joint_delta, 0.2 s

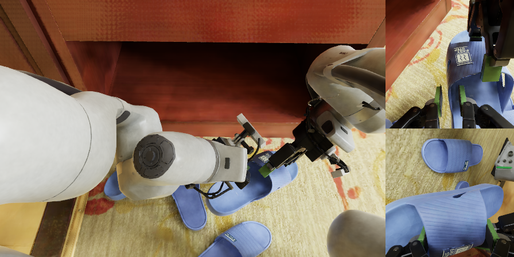R joints -30 -29 29 -163 51 103 115, 253 -169 176, -27 61 -74, -41 62 67, 82. L joints -20 -10 -24 -165 41 201 -26, 275 -97 188, 34 -57 -75, -88 -48 -3, 29. Camera -46 47 801, 58 -4 -81, -6 -100 0

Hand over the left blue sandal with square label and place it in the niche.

R500502500501501500500461 L375412647484645436365501
